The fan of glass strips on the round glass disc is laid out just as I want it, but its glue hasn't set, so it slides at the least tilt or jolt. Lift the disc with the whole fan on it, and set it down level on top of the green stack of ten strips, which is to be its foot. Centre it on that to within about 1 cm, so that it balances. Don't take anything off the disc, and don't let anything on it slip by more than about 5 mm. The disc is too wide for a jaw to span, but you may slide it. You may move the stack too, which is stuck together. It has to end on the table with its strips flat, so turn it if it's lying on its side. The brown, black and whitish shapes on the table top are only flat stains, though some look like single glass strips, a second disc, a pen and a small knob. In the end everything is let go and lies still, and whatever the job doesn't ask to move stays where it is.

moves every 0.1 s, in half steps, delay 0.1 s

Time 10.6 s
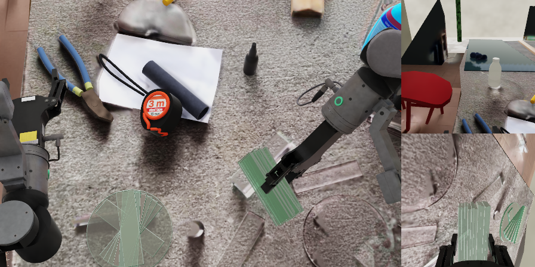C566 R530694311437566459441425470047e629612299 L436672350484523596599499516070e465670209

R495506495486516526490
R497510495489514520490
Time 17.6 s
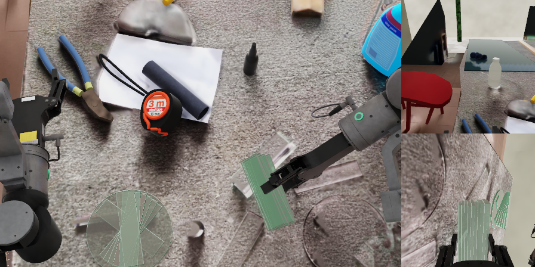C566 R531697311424553463450415482047e629611299 L436672350484523596599499516070e465670209

R498506502497500506490
R498506502499500504490
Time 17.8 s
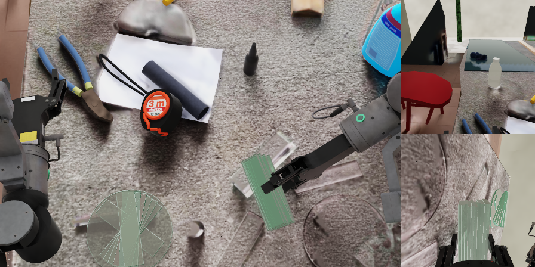C566 R530697311422550463452414484047e629612299 L436672350484523596599499516070e465670209

R500506502
R502506502
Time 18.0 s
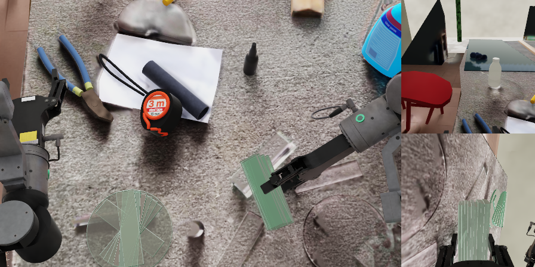C566 R530697311421549463453413484047e629612299 L436672350484523596599499516070e465670209

R502506502
R502506502
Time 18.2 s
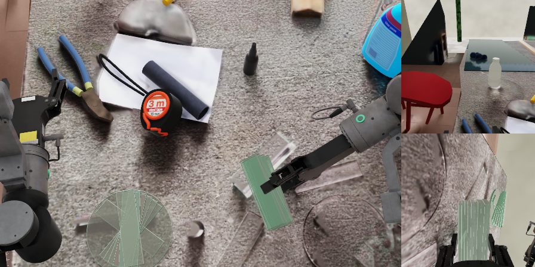C566 R530697311421549463454413484047e629612299 L436672350484523596599499516070e465670209

R502506502
R502504502
R502504502
R502504502
R502504502
R502504502
R502504500
R502504500
R502504500
R502504500
R502504500
R504504501500500498509
R504506501
R506506503501500494514
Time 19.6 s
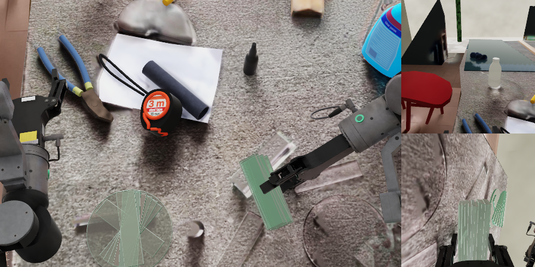C566 R530698311421549463453413483047e629612299 L436672350484523596599499516070e465670209

R510504504504500490500
R513504504504500487496
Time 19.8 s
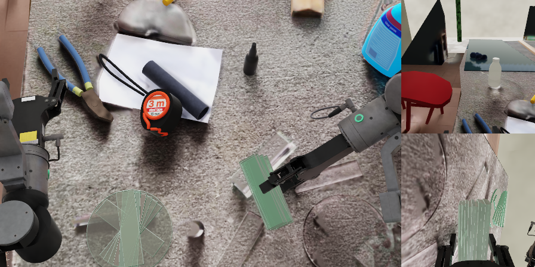C566 R529697311422551463452414483056e629612299 L436672350484523596599499516070e465670209

R519508505505500485493
R520506503505500481500
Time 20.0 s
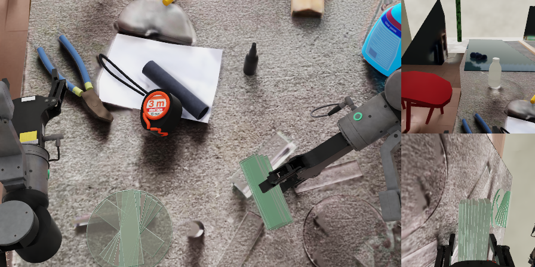C566 R531698311425555464447417481050e629611299 L436672350484523596599499516070e465670209

R522504504508500477500
R526504504508500475500
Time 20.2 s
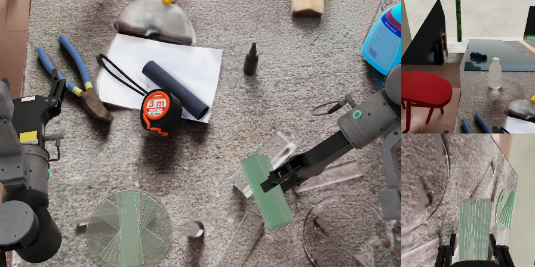C566 R532697312429562466442421479051e630609299 L436672350484523596599499516070e465670209

R526506504508500475500
R526500504509500473500
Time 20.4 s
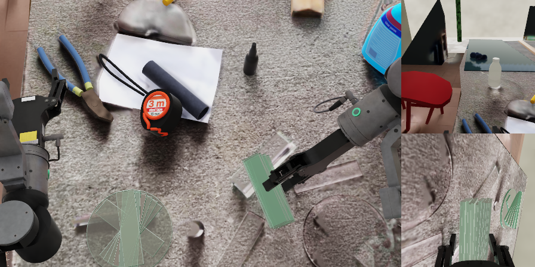C566 R533697313436570468434429477052e631606299 L436672350484523596599499516070e465670209

R528496505509500469500
R528484505512498465500
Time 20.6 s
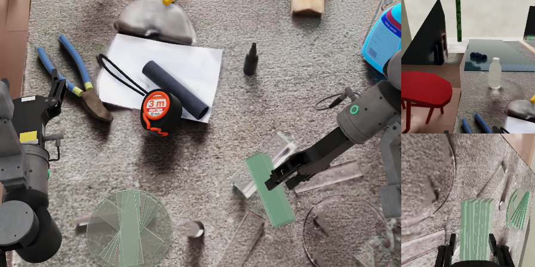C566 R536696313445578471425438475052e631604299 L436672350484523596599499516070e465670209

R524472504512498465500
R510444500511498469500
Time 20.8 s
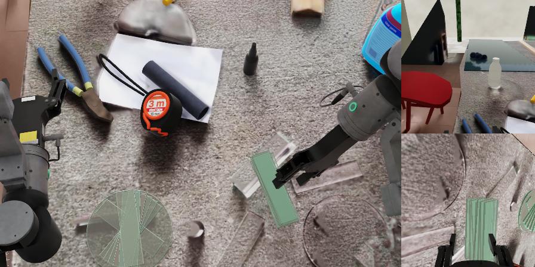C566 R540694314456586474418450473050e630600299 L436672350484523596599499516070e465670209

R500424502511498469500
R496430501510496477500
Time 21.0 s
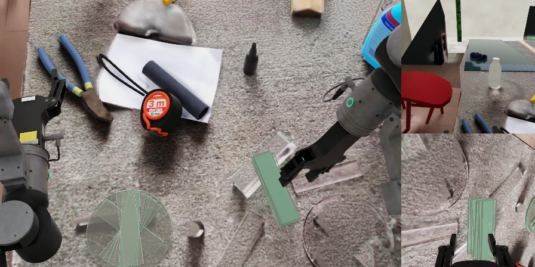C566 R540687314466591477413461472050e629596301 L436672350484523596599499516070e465670209

R496444501509496485500
R496470499505498493500
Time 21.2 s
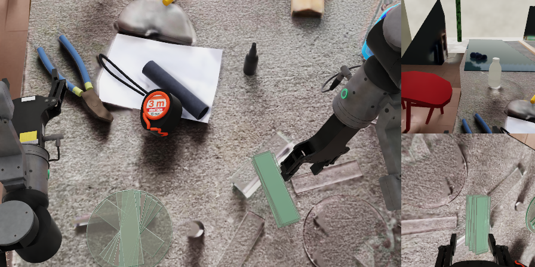C566 R541683315471594479411466470050e628593301 L436672350484523596599499516070e465670209

R492486499
R495496495
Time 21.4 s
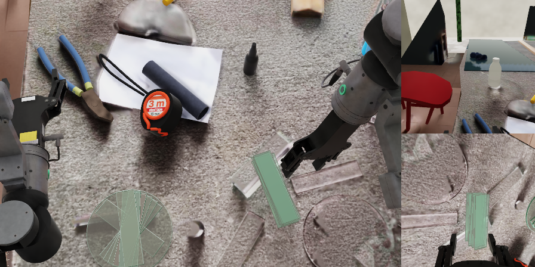C566 R540683315472594480411467470050e627592301 L436672350484523596599499516070e465670209

R495496495
R495496495
R495496495
R497496495
R497496495
R497496495
R497496495
R497496495
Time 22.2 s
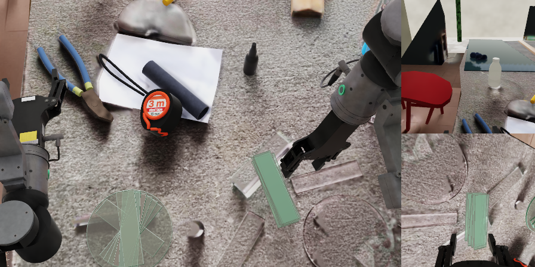C566 R540682314472594480411466469050e627592301 L436672350484523596599499516070e465670209

R498498498
hold
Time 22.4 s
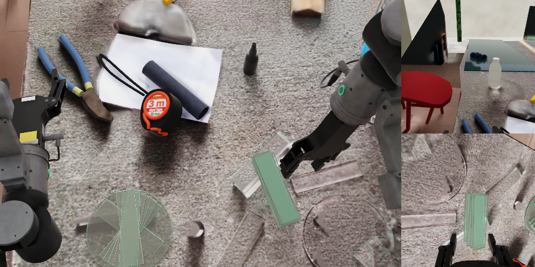C566 R540682314471594480411466469050e627592301 L436672350484523596599499516070e465670209

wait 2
R494496497 L503500494494502499500
R488492496498500500500 L504502488488504496500
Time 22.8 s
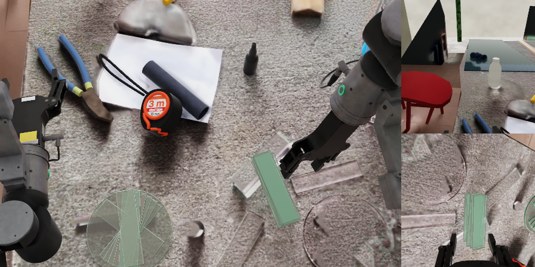C566 R539682314471593479411466470050e627592302 L436673349485527595599499515070e465670209

R471484491494500497495 L506498475477510492489
R459478489495500495495 L510498463465516490489
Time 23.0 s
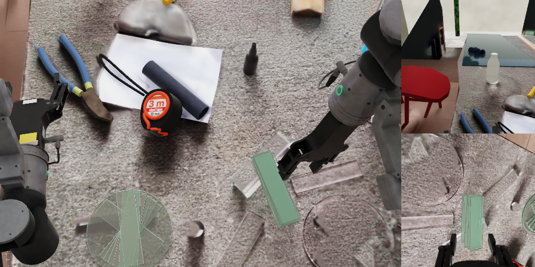C566 R537680313472593477411466471049e625591303 L437675347489535593599497513067e463670209

R445480487495498493490 L509488455459520491481
R436484483493498493493 L512490449453522488487
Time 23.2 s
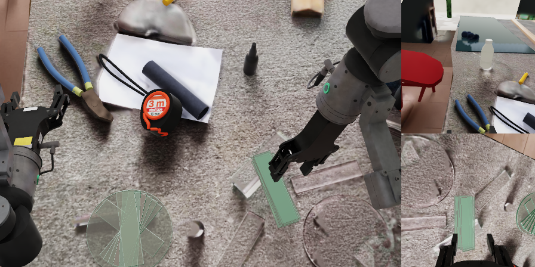C566 R531678310474593474410467472042e618588307 L440676340501554584600492504053e456668211

R430492480491496492490 L510488449451522488480
R430500480491496492494 L508486451451522488487
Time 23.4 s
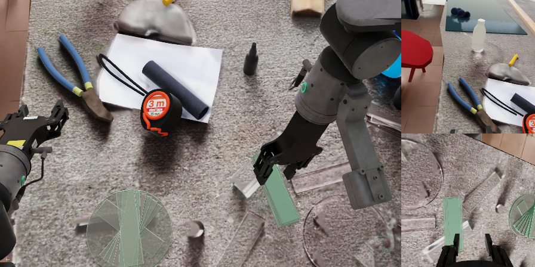C566 R524677308477593470409468473036e610587310 L443674337510563577599486498041e445663213

R431506478491498492491e420510531 L504500438443526491481e283324511
R431506476491498490494e420516527 L505510420429528488487e287270524
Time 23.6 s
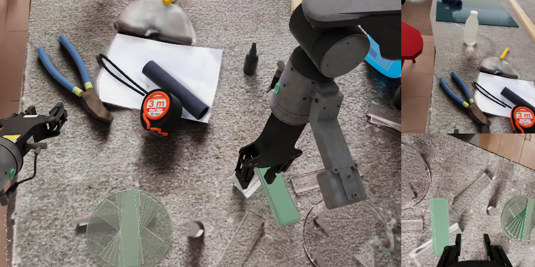C566 R519677307479592468409470473033e605588313 L445673335516568571598483494033e435656214

R429506474489498492491 L497516396425522488484e320268521
R427508474489498492494 L482520377423514489490e360278511
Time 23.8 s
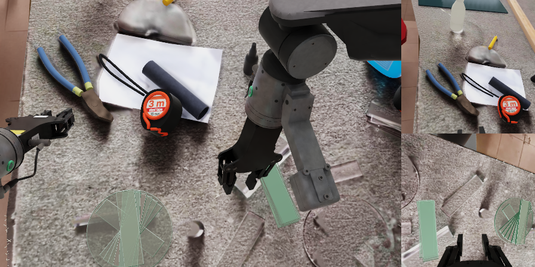C566 R512677305481592464408471474027e597589315 L451674332526576559597478486023e423643216

R433516477491498492492 L474526360437494492492e400314469
R435522477491498492495 L475528354454478496500e436356435
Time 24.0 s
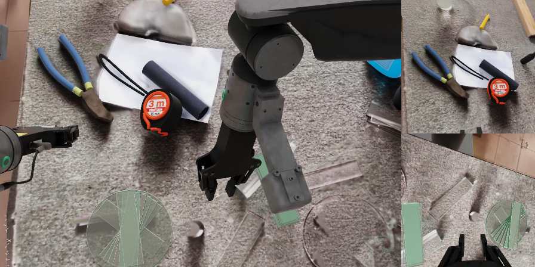C566 R505678302484591461407473475023e588590316 L452675322530585544595472488017e414629215

R443536478491498494500 L490544363474468500500e465398407
R447548479493498495500 L511556386489468502500
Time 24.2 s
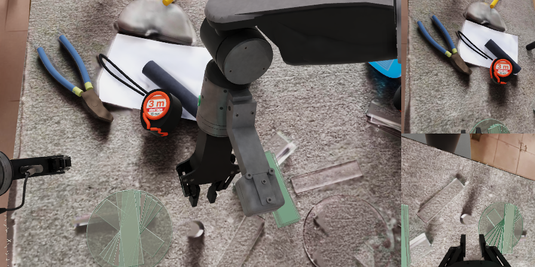C566 R498682301486590458407474475020e579594317 L450680307524589540596471506015e409617205

R457550481495500495500e436528497 L525564413496474501500
R464548482495500495500e442526494 L522566427496478499500
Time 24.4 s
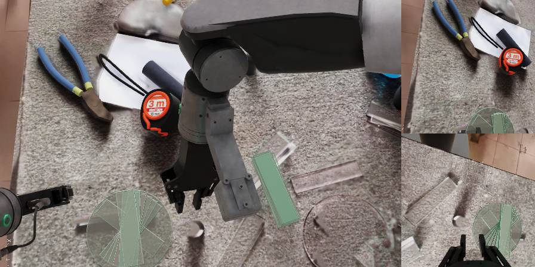C566 R494686299487589457406475476020e575596317 L452684301521589541595471514015e409614201

R478536488 L515550448496484499500
R484524489 L510534463496490499500
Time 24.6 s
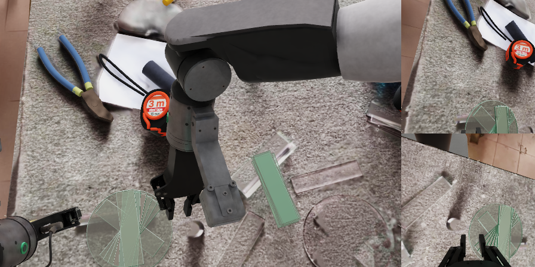C566 R492690298488589456406476476020e571597316 L453690296519589542594471520015e409612198

R493512495 L505516485
R497506495 L501506492
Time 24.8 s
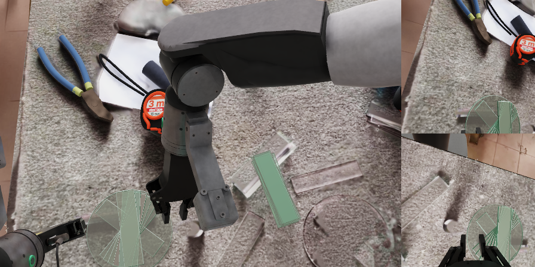C566 R491691298488589455406476476020e569598316 L454691294518589541593471522015e409612197

hold
hold
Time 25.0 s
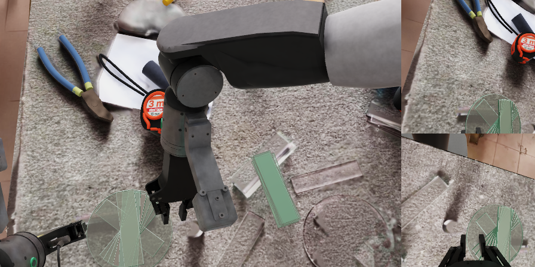C566 R491691297488589456406476476020e569599316 L454692294518589541593472522015e409612197

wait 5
R500512502 L502512500
R498522502 L504524501
R496540497 L508542501
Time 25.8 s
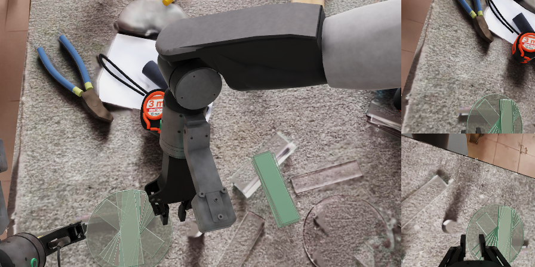C566 R490694298488589456406476476020e568601316 L454694294517589542593472522015e409613197

R494550497498498498500 L510552502
R497546495 L510548500
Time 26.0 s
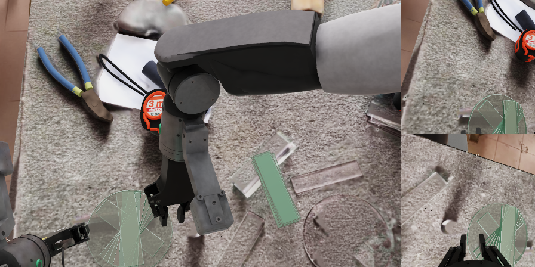C566 R490698298489589455406476476020e567603315 L454698294517589542593472522015e410615198

R496536497 L508538499
R498524498 L504526501
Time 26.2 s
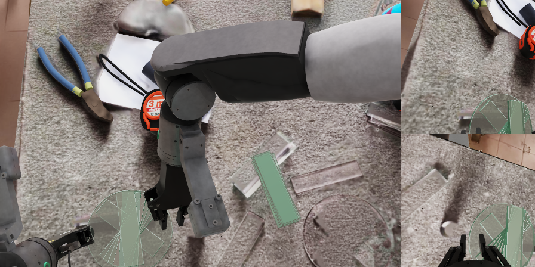C566 R489702298489589455406476476020e565606315 L455703294517589541593472522015e410617199

R500516498 L504520501
R500510498e506518499 L502512502
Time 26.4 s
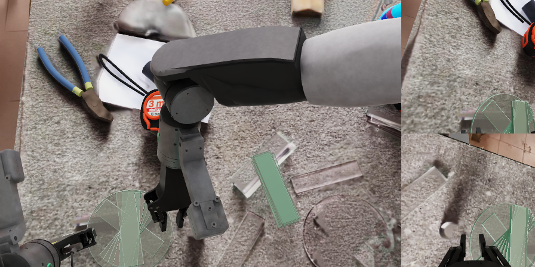C566 R489703298489589455406476475020e564607314 L455704294517589542593472522015e410618199

R500508498e506518499 L502510500
R502506498 L502510498
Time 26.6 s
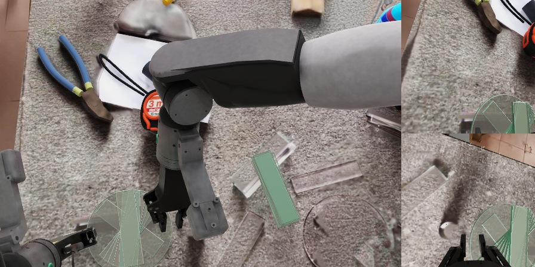C566 R489703297489589455406476475019e565608314 L455704295517589542593471522014e410618199

R504506499 L503508496
R504506499 L503508496
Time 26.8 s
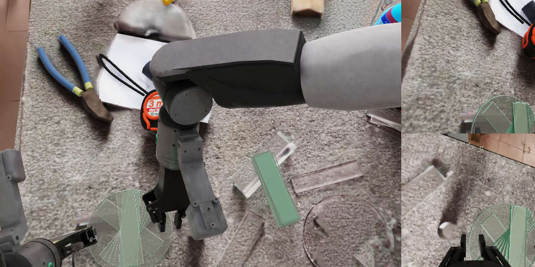C566 R489703297489589455406476475019e565608314 L455704295517589542593471522014e410619199

R504506499 L501508496
R504506499 L503508496
R504506499 L503508496
R504506499 L503508496
R504506499 L501508496
R504506499 L501508496
R504506499 L501508496
R504506499 L501508494
R504506499 L501508494
R504506499 L501508496
R502504498 L505504497
R498500498 L509500497
R496500497 L512500498
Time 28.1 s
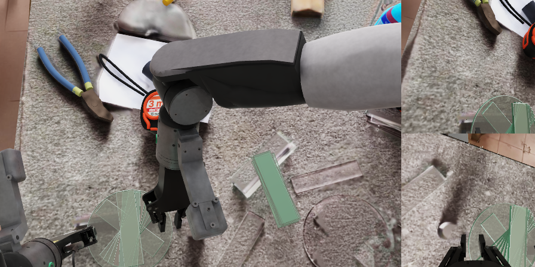C566 R489703297489589455406476476019e565608314 L455704295517589542593472522014e410619200

R494500497 L514502498
R492500497 L516502501
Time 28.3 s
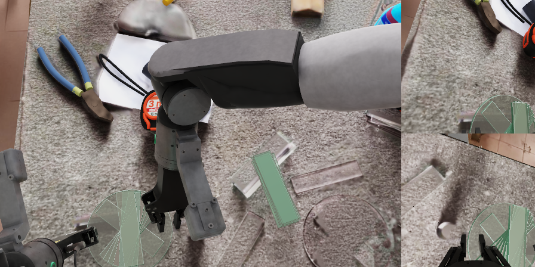C566 R488703297489589455406476476019e564609314 L456704295517589542593472522014e410619200

R492500497 L516502501
R492500497 L516502501
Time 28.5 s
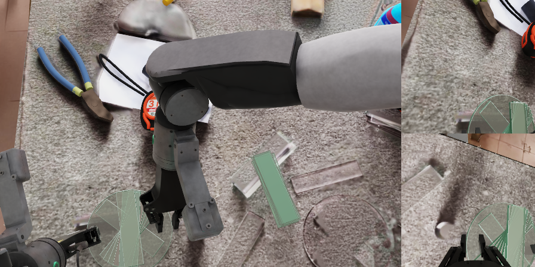C566 R487703297490589455406477475019e563609314 L457704295517589542593472522014e410620200

R490500496 L516502501
R488500496 L518500501
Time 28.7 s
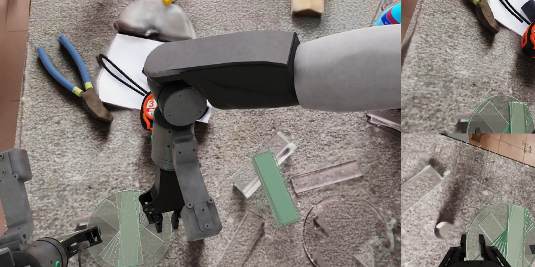C566 R487703297490589455406477475020e563609314 L457704295516590542594473523014e411620200

R488498496 L520498501
R488494496 L522494500
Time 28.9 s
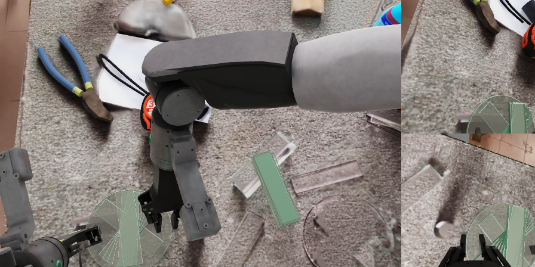C566 R487703297491589455406478475020e562609314 L457704295515590541594473523015e411620201

R487490494 L524492500
R485482493 L526484502
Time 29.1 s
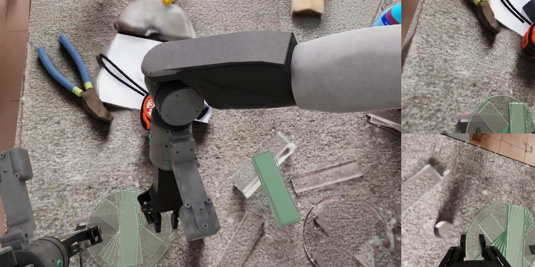C566 R487703297491589456406478475020e562609314 L457704295515590541594474524016e411621201

R483474493 L526476504
R483464495 L527468507
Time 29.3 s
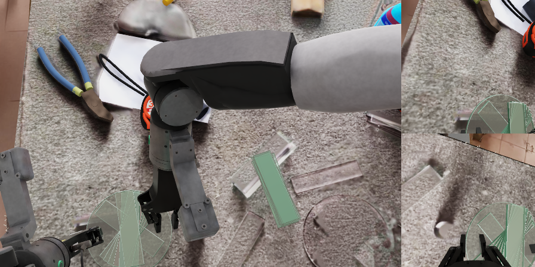C566 R487702297492589456405479475021e562608314 L457703295515590540594474524017e411620201

R481458493497500506500 L527464507
R487454496497500506500 L533460508503504494500
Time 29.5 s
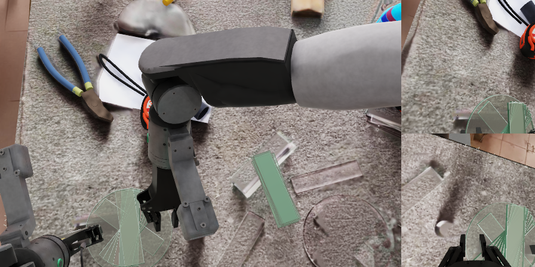C566 R487699297492589456406479475021e563606314 L458699295514590540594474524017e410620201

R490452496497502506500 L537458508503504494500
R502450500499502508500 L549456510503504494500
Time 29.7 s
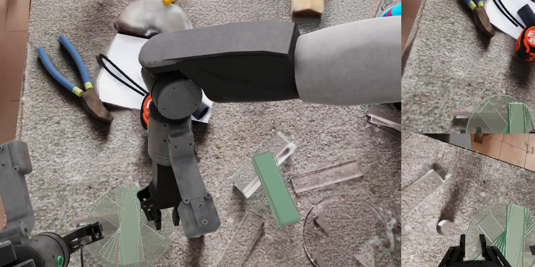C566 R488697298493589456405480475022e564605315 L458697295514590540594475524017e410619201

R512450502499502508500 L557456513503504494500
R523454508497502506500 L570460518503504492500
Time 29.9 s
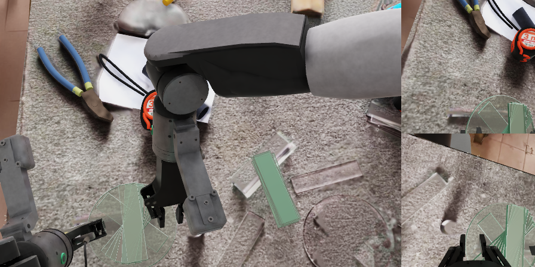C566 R491693298492589456406479475022e567602315 L461693296513591540594475525017e410621203

R531456509 L578462519503504492500
R542460513 L590464521503506492500
